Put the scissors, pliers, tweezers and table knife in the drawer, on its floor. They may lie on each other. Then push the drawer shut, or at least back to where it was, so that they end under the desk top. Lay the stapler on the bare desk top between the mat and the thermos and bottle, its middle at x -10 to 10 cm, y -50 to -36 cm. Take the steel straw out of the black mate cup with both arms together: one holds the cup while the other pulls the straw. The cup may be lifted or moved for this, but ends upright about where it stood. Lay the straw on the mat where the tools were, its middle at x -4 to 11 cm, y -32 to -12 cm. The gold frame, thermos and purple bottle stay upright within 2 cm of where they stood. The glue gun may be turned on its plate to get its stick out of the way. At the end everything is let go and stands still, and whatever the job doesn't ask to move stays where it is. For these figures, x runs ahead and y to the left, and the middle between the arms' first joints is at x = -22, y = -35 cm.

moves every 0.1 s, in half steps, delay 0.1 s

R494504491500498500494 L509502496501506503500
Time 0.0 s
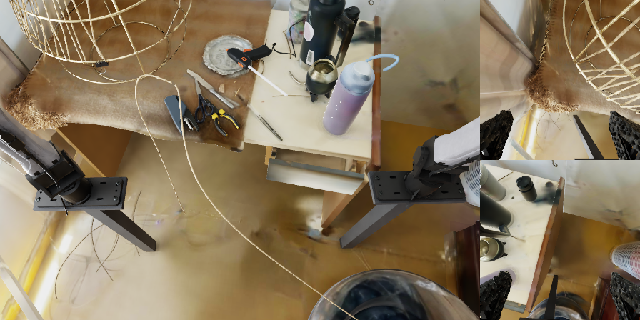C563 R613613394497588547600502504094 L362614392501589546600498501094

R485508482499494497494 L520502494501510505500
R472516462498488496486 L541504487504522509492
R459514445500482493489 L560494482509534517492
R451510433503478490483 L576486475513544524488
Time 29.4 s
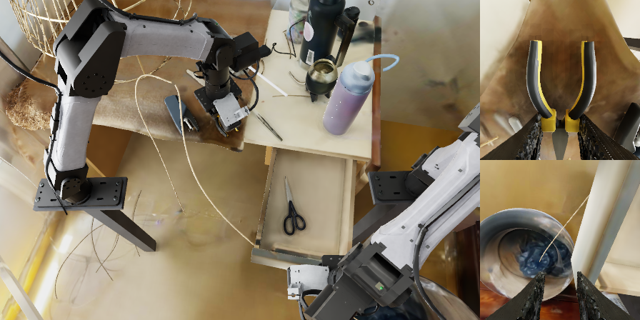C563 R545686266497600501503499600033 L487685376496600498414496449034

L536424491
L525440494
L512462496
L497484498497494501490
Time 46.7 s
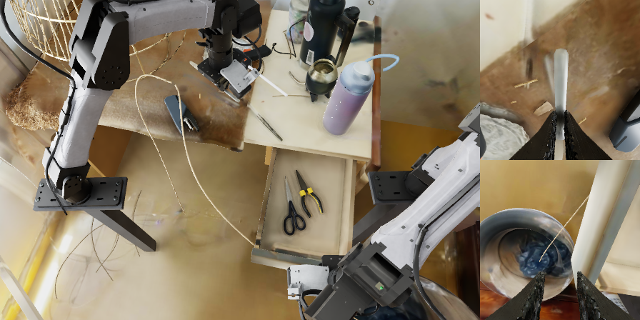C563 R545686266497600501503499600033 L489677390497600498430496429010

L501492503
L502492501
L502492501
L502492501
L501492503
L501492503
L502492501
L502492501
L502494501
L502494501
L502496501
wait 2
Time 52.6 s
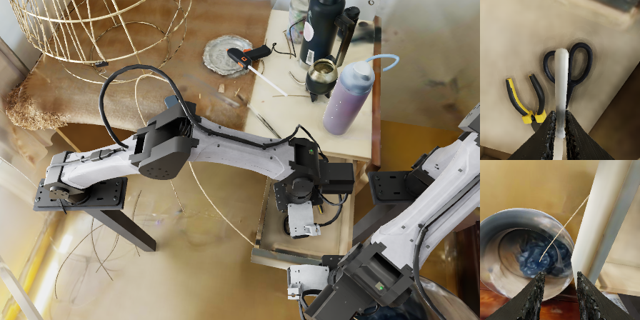C563 R545686266497600501503499600033 L535702316508600502401508490025

L483564501497498510500
L485548502498498508500
L493524500
L504502498
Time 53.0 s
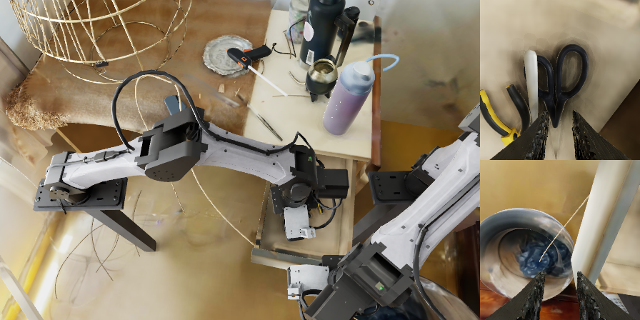C563 R545686266497600501503499600033 L532710317503600501401503489025

L507494497
L504494498
L503494499
L503494499
L503494499
L503494499
L503494499
L503494499
L503494499
L503494499
L500496500
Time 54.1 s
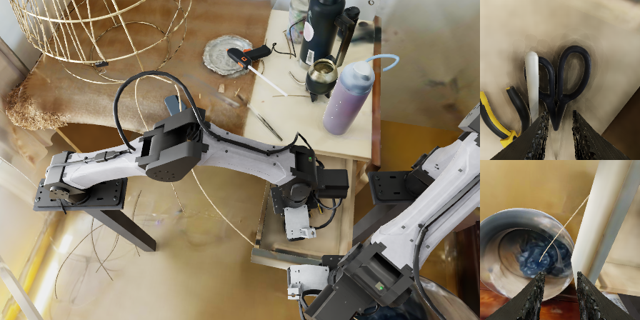C563 R545686266497600501503499600033 L533710316504600501401504489025

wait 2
L498488499
L498478499
L498458499
L497438501
L489426507
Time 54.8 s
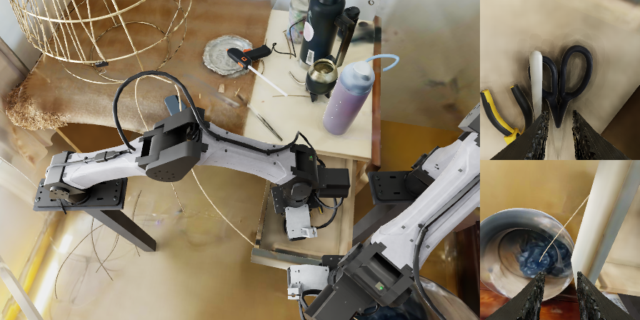C563 R545686266497600501503499600033 L533708316504600501401504489025

L483416513497498501500
L470408531496496500500
L459404545494494499500
L445414560493494500500
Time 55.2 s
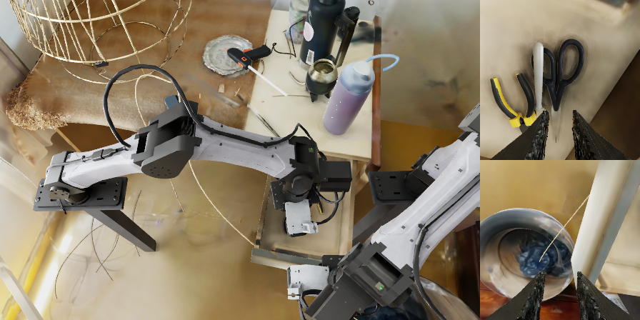C563 R545686266497600501503499600033 L530700319503600499401503486025

L441426563495494501500
R495500516501504498500 L439438562493498503510
R490498532501508498500 L442446558493500503510
R486496557501516498500 L440446557491502504512
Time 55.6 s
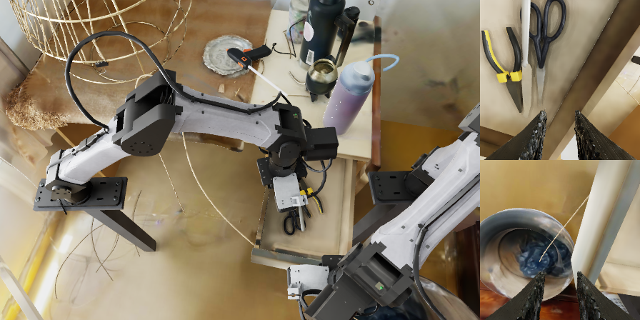C563 R544686267497600501504499600033 L522693330502600497402501479035

R485494580501520498500 L436446560491502504508
R484490588500522500500 L434444558490502505511
R482488587498522499500 L431444556491502506507
R483490586498520499500 L430444554491502506510
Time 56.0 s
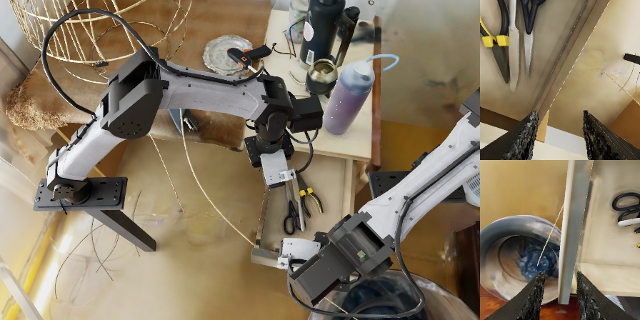C563 R541685280497600501518499598033 L515688342500600493403498475048

R484492584499520497500 L424448552490504508507
R489494584499520497500 L424448552490504508510
R489494584499520497500 L422448551490504508507
R492494586500520496495 L422450549490504508510
